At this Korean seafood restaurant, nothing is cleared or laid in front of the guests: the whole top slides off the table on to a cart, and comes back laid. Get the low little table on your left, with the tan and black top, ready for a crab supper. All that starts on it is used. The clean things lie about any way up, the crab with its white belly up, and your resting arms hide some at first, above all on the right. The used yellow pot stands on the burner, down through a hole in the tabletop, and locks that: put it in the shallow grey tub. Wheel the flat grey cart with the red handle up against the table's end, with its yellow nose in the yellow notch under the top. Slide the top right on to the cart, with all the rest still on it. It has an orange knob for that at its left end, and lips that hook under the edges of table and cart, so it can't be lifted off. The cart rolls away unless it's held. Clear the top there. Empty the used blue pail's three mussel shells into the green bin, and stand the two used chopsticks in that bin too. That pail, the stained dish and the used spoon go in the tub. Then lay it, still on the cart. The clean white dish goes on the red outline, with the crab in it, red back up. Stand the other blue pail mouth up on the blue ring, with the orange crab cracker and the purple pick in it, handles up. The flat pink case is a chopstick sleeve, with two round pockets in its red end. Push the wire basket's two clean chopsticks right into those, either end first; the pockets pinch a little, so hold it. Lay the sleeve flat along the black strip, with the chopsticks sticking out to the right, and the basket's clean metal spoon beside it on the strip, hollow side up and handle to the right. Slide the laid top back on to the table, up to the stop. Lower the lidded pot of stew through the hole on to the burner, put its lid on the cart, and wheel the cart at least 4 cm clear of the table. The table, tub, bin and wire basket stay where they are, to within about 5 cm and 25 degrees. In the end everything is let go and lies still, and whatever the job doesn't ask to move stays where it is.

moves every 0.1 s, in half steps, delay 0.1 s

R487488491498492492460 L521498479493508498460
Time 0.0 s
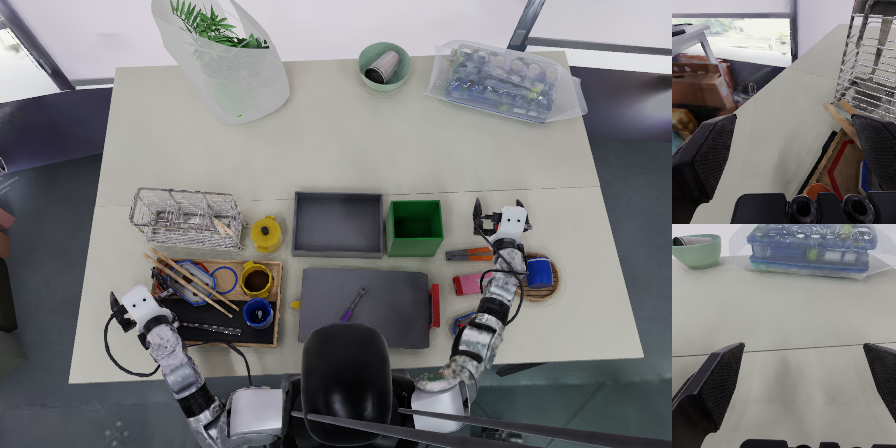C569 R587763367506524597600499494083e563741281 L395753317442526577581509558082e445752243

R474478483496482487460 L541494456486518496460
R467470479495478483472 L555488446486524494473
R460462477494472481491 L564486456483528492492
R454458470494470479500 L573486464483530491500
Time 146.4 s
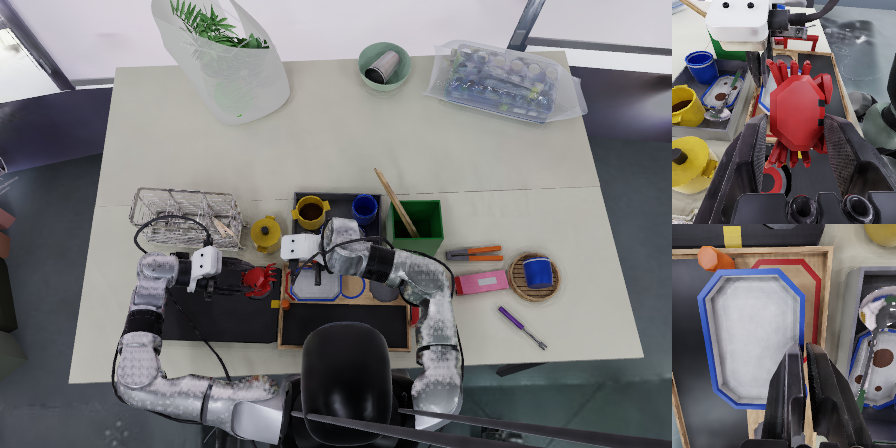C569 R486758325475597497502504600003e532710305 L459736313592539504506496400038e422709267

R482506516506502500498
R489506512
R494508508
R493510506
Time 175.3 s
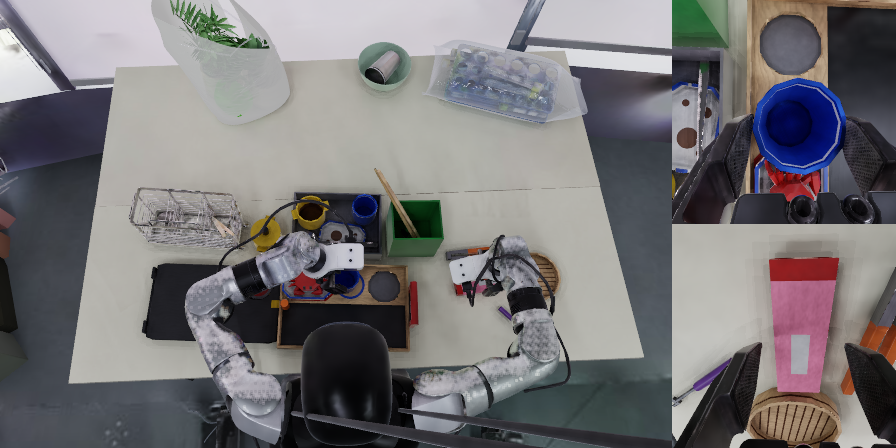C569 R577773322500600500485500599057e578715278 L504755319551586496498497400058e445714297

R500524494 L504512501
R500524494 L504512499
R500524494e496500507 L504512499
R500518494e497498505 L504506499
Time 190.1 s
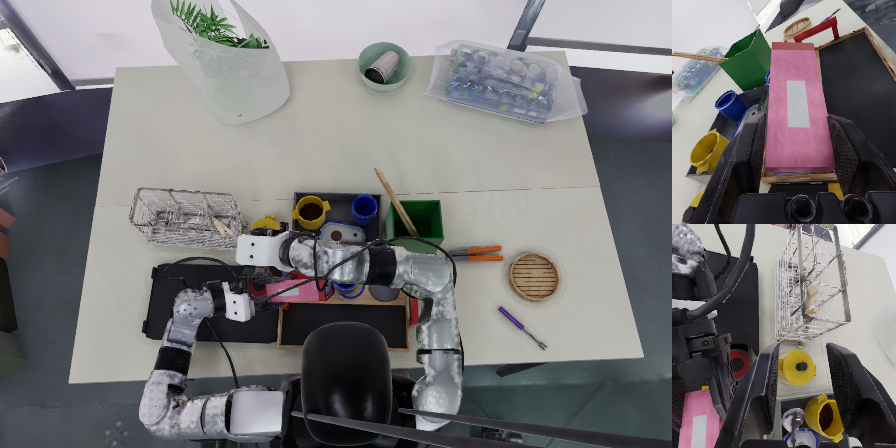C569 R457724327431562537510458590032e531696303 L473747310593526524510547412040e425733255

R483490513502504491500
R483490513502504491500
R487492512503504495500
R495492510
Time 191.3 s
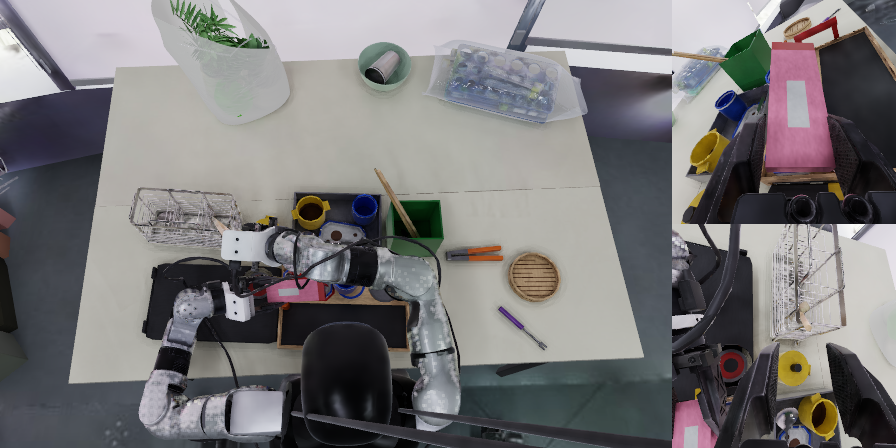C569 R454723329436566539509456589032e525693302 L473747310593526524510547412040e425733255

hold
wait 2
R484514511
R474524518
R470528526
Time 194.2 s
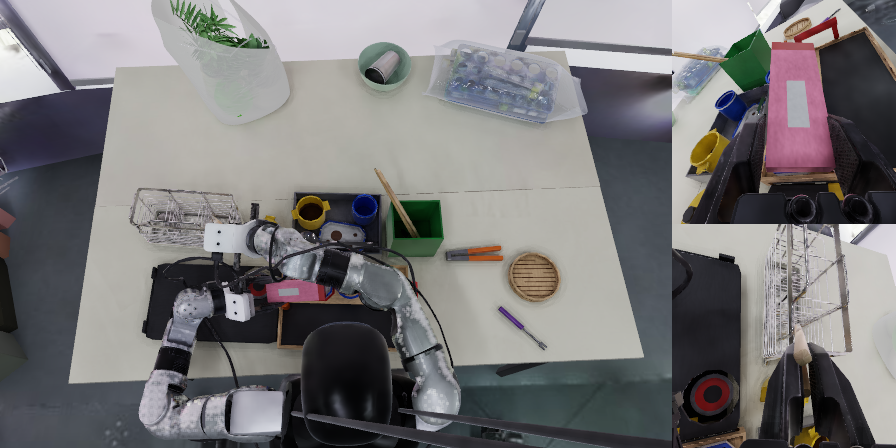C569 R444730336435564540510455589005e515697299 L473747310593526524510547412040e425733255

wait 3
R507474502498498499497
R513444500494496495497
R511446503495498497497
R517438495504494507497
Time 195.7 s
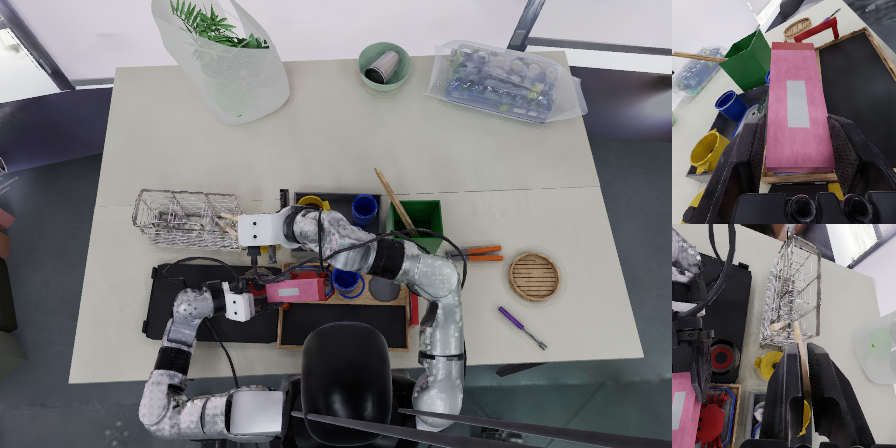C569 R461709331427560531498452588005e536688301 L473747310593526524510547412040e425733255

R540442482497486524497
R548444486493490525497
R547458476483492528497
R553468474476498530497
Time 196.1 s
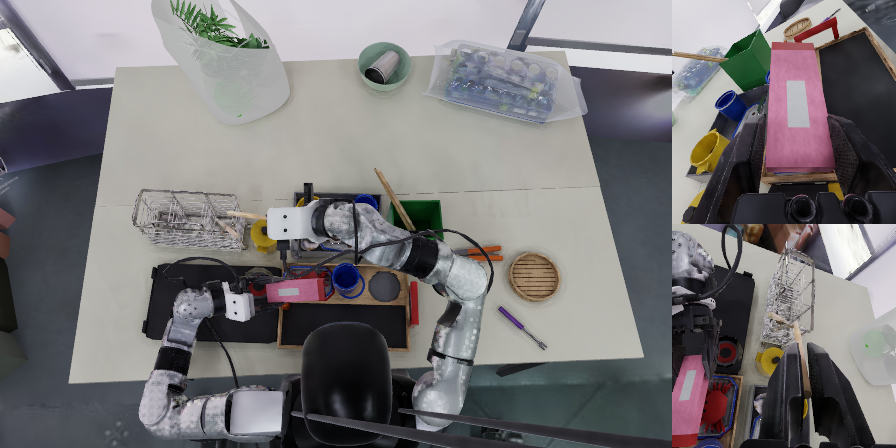C569 R471704330420554526500457590005e546689300 L473747310593526524510547412040e425733255

R535472479482498524497
R537476478482500522497
R546474480477502528497
R537472483484500524497
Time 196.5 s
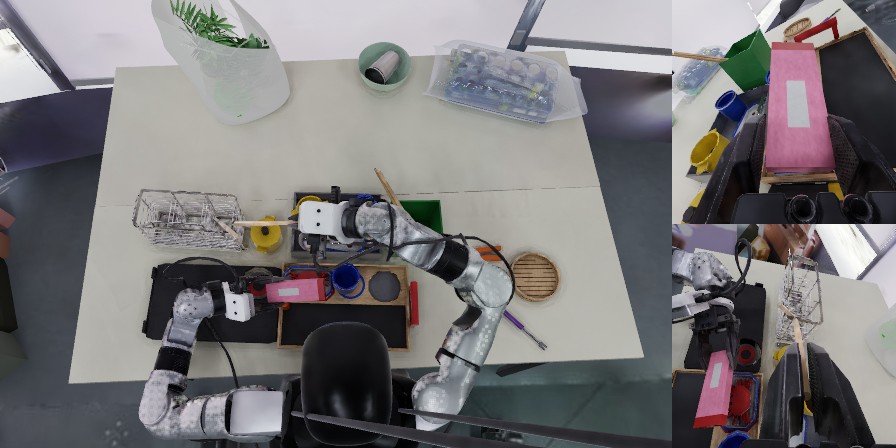C569 R482704329415549521509474596005e556693297 L473747310593526524510547412040e425733255

R536470481482500524497
R549472481479502527497
R538472489484502524497e536522481
R535470483485500525497e533522478
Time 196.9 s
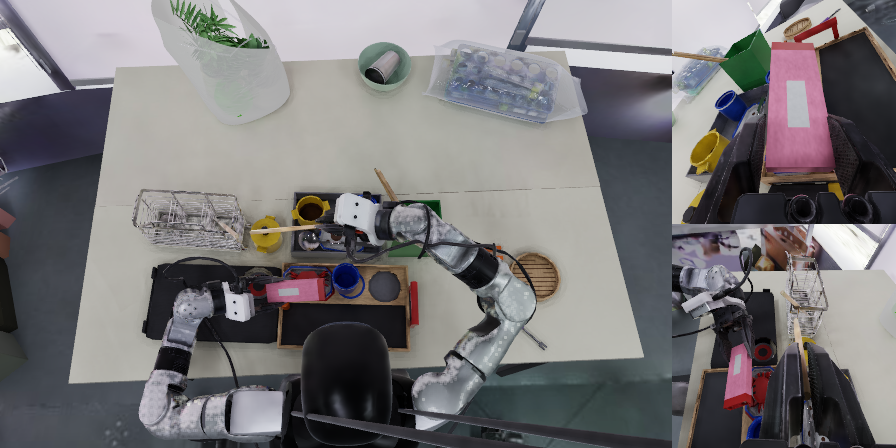C569 R491704328411543518516491598004e565697293 L473747310593526524510547412040e425733255

R549474483479502529497
R543476489486504523497
R537476485487502525497
R548482486483502528497
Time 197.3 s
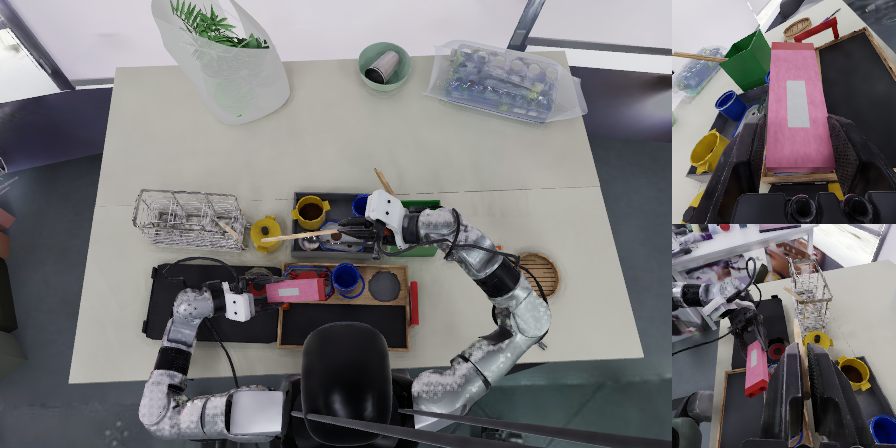C569 R500705326408536515519507598004e571700287 L473747310593526524510547412040e425733255

R541484492486504523497
R536484489488502524497
R549492490483504528497
R544492495486506523497
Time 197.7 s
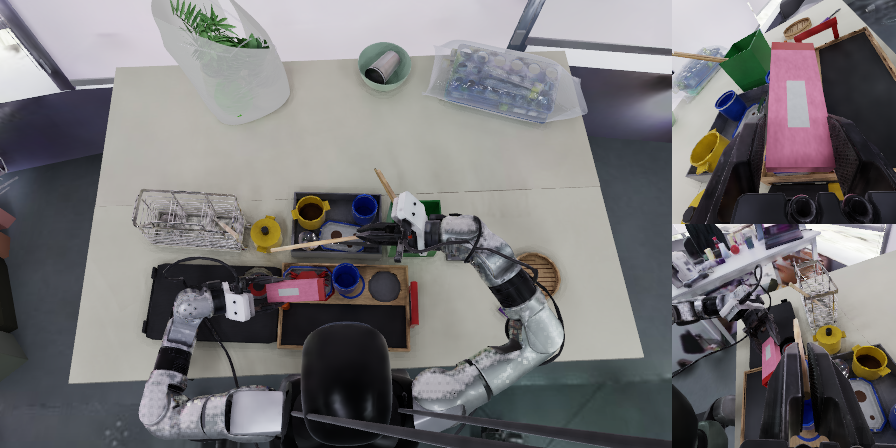C569 R510710325405529515522526594004e576702281 L473747310593526524510547412040e425733255

R540492494490504524497
R548502494487506525497e516518468
R548504498488506522497e514518471
R546496499490506524497
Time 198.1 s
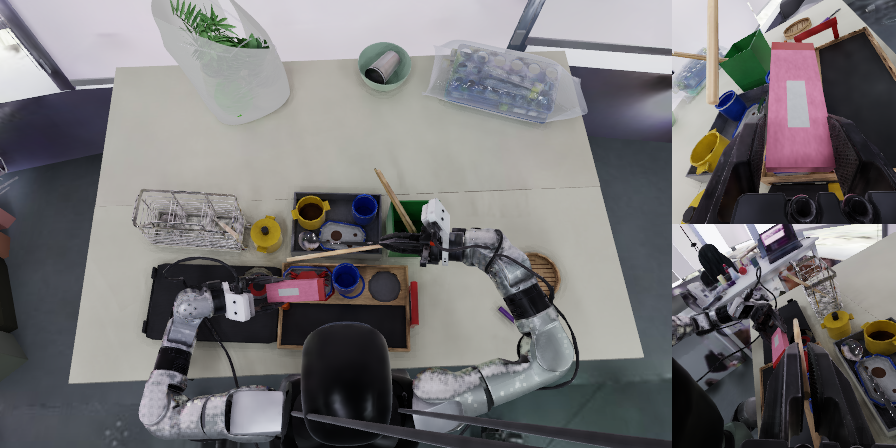C569 R519716323403520514522544587004e579704275 L473747310593526524510547412040e425733255

R554502499488508524497
R551508502487508520497
R551508502487508520497
R557518502483508522497
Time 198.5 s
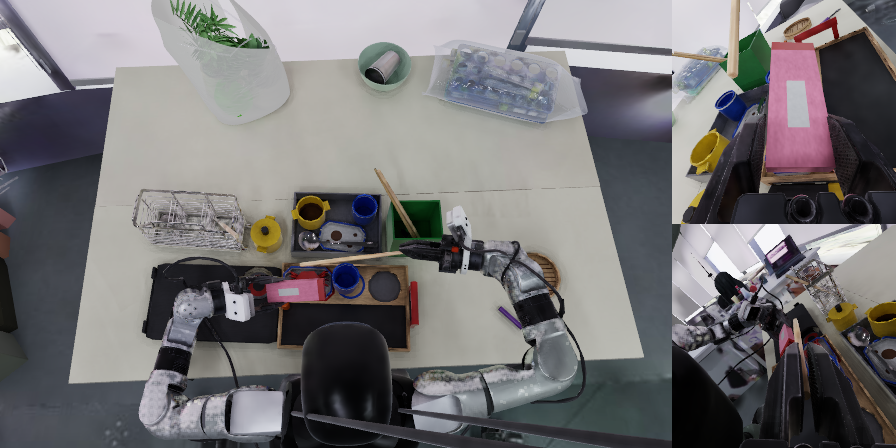C569 R528720322402512516519556580004e581707271 L473747310593526524510547412040e425733255

R553520503485510519497e505524490
R549514504489508518497e504526493 L496500507
R543508504493506512497 L492498515
R539504505495506510497 L491498519
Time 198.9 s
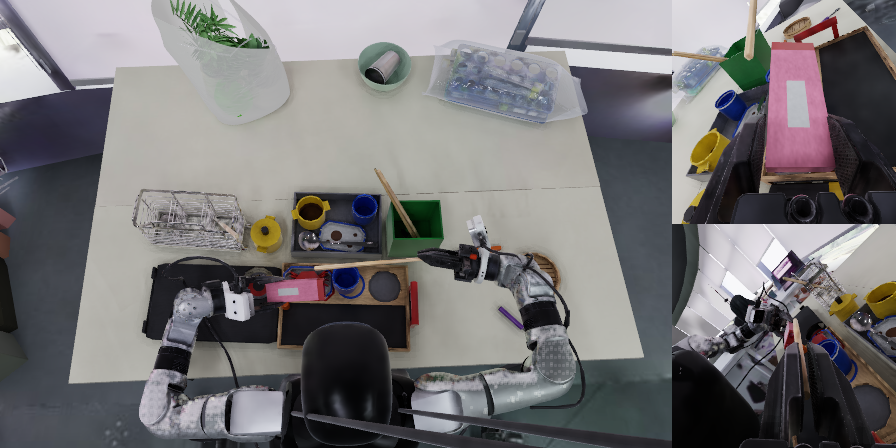C569 R537726321402503519516569571004e581710270 L473746311593526524509548413040e425733256

R532508503494506508497 L492500515
R528510502494506508497 L495500512
R520504503499504504497 L496500507
R507502504501504504497 L497498509
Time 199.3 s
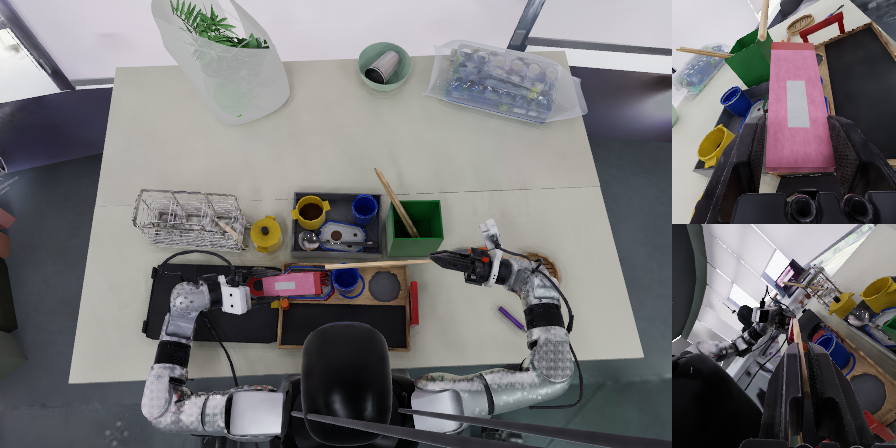C569 R542728321402499521514574566004e581713270 L471746313593527525510547412040e426733259

R499504502501504502497e501520496 L495498512
R495506504499504504497e500524494 L494496514
R493500506 L494498514
R493496506504504501497 L494498514
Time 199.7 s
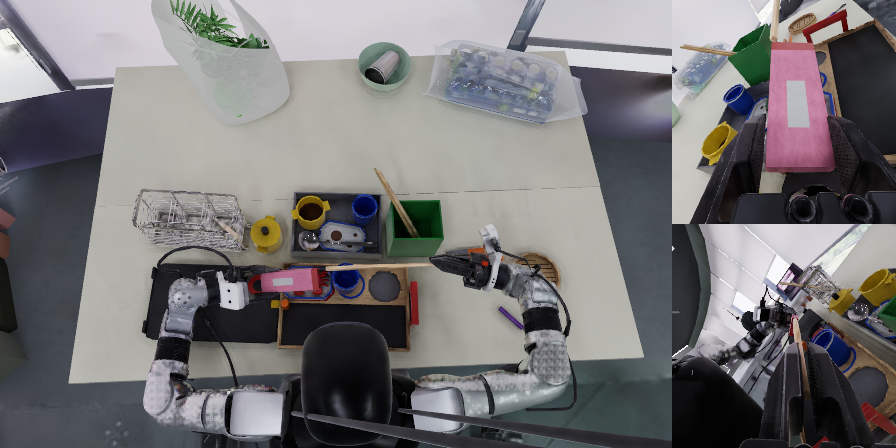C569 R541731321403498523513577562004e581716269 L470746316593527524510547412040e426734260

R495498504 L495498512
R495492506 L498498507
R498486507507502502497
R500486506507502502497
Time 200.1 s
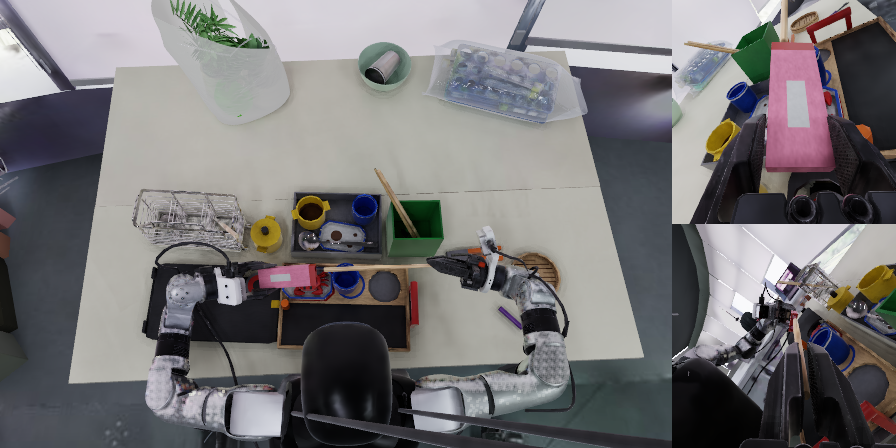C569 R540733321403499523513579560004e581716269 L469746317593527525510547412040e426734262

R500484506507502502497
R500484508509502502497
R500484508509502502497
R502488506507502502497
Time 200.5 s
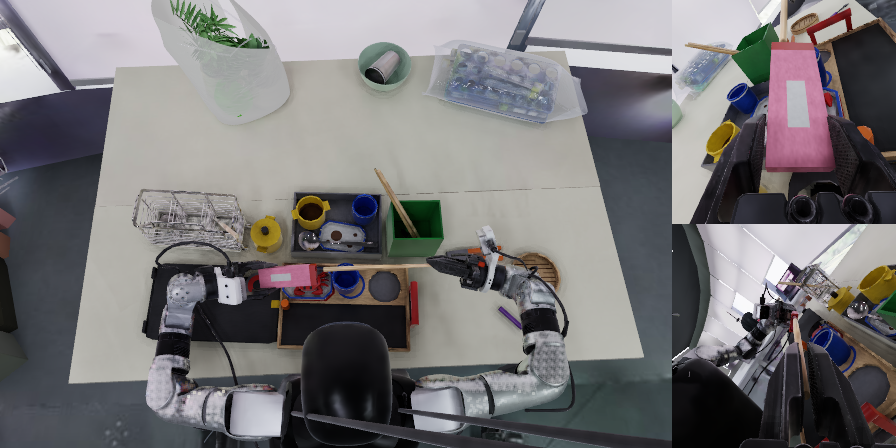C569 R540732321403498523513578561004e581716269 L469746317593526524510547412040e427734262

R501492504
R501496502
hold
hold
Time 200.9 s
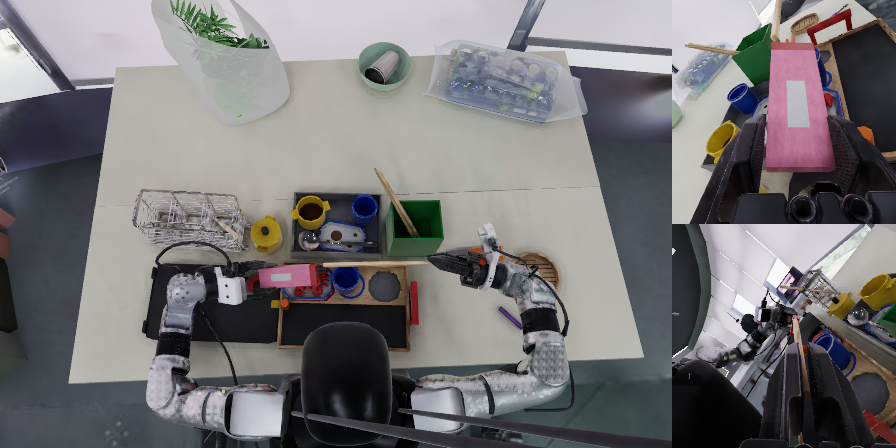C569 R540731322403497524513577563004e581716269 L469746317593526524510547412040e427734263

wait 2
L506490507502502506490
L514480512503506510490
L511486509500504508490
L505500503498502507490
L500506500
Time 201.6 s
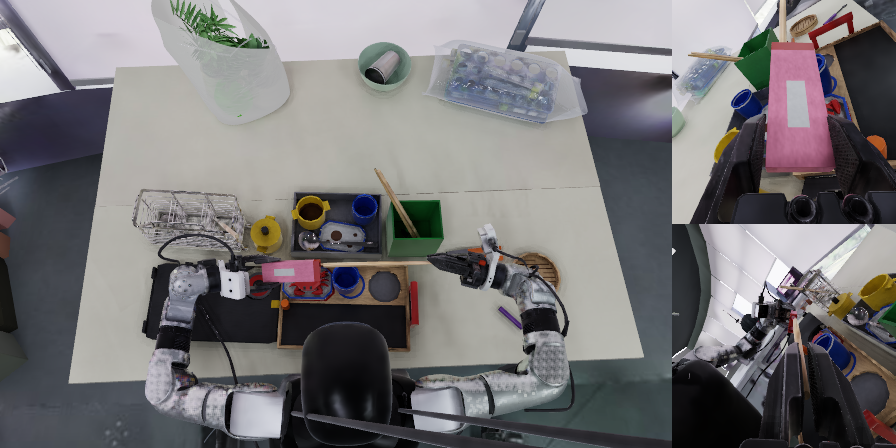C569 R540731321403497524513577563004e581716269 L471743319593528522506548413040e426733265

L498506501
L498504501
L498504501
hold
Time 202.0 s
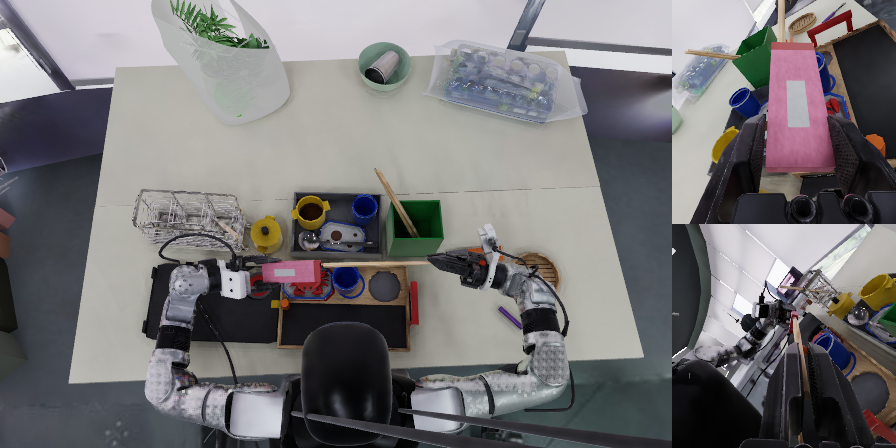C569 R540731321403497524513577563004e581716269 L471743319593529522506548412040e426732265

hold
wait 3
L499498498
L501498498
L506498498
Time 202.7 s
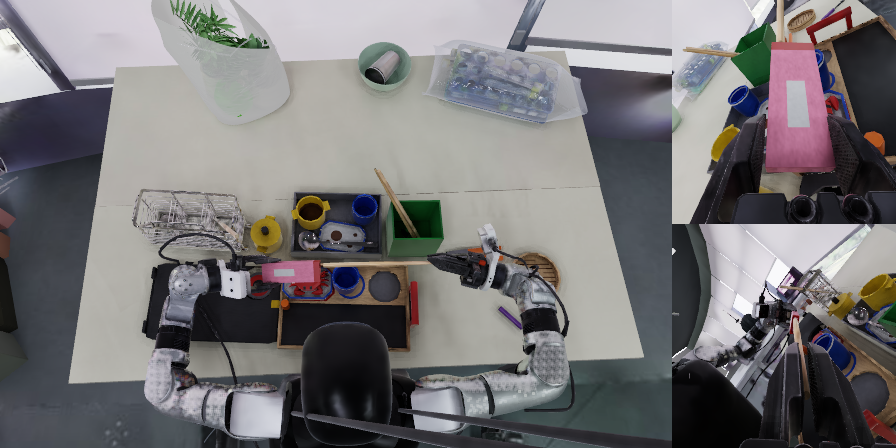C569 R540731321403497524513577563004e581716269 L471743319593530522505548412040e426732265

L510498499
L512498498
L514500498
L516502497
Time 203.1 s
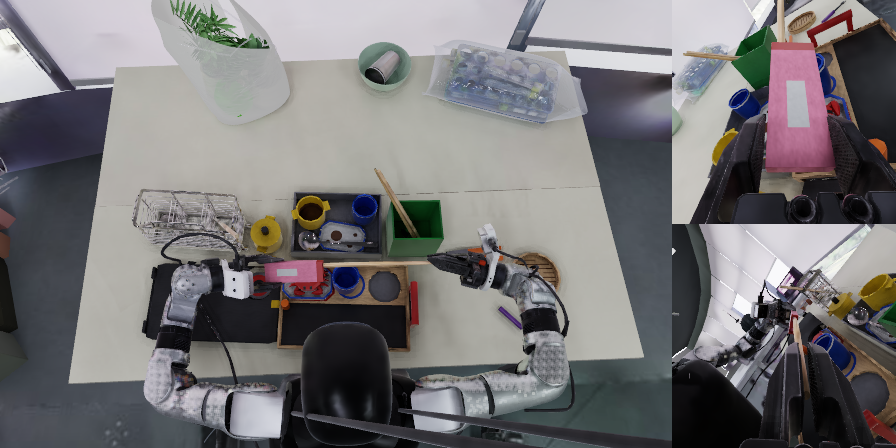C569 R540731321403497524513577563004e581717269 L473743319593530522505548413040e426732265

Re499514498 L518500497
Re499516498 L516500497
R494502500 L508502500
R490504501 L504502499
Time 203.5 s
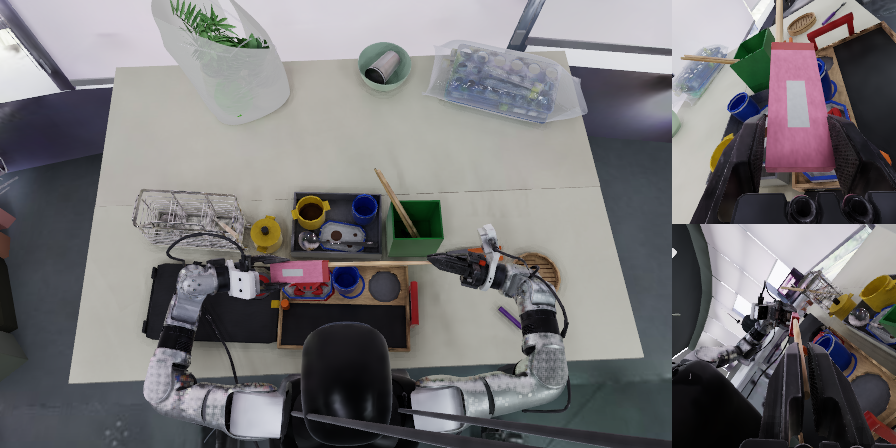C569 R540731322403497524513577563004e581718269 L476742318593530522505548413040e426732265

R485504500
R486506502
R484506503499500504497
R484508503
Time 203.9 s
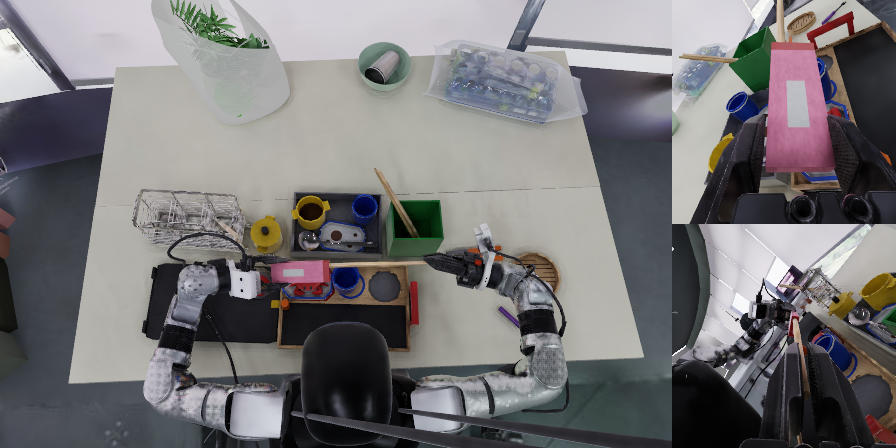C569 R538731322403497523513577563004e581719269 L476743318593530522505548412040e426732265

R484508503499498504497
R485508505499498504497
R484510503499498504497
R486512502499498504497e491526505
